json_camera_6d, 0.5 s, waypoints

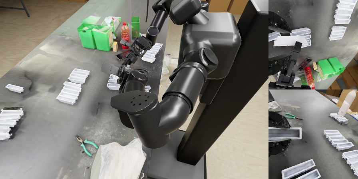R -100 -99 1041, -61 79 12, 22 1 98, 28. L -78 -86 932, -26 -10 96, 31 -95 -1, 59. Camera 893, 0 -68 -73
{"right": {"position": [-0.100, -0.099, 1.041], "rotation": [-0.765, -0.619, 0.176, 0.215, 0.012, 0.976], "gripper": 0.028}, "left": {"position": [-0.078, -0.086, 0.932], "rotation": [-0.914, -0.298, -0.275, 0.314, -0.949, -0.012], "gripper": 0.059}}

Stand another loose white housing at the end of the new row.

{"right": {"position": [-0.140, -0.039, 1.106], "rotation": [-0.891, -0.442, -0.101, 0.141, -0.482, 0.865], "gripper": 0.021}, "left": {"position": [-0.078, -0.085, 0.932], "rotation": [-0.914, -0.298, -0.275, 0.313, -0.950, -0.012], "gripper": 0.060}}
